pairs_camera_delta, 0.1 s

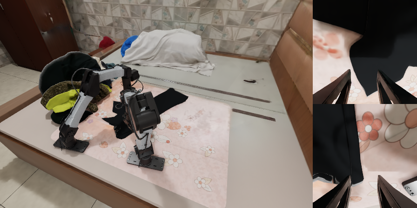R -150 148 904, -9 77 63, 61 54 -58, 45. L -203 -30 1107, 0 78 62, -48 54 -69, 45. Camera 757, 0 -76 -65

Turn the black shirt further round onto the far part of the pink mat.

R: position x=-1 y=-1 z=+2 rotation rx=+2.3 ry=+1.1 rz=-2.7 grip=+1 | L: position x=-11 y=-6 z=+16 rotation rx=-0.1 ry=-3.2 rz=-0.8 grip=+1
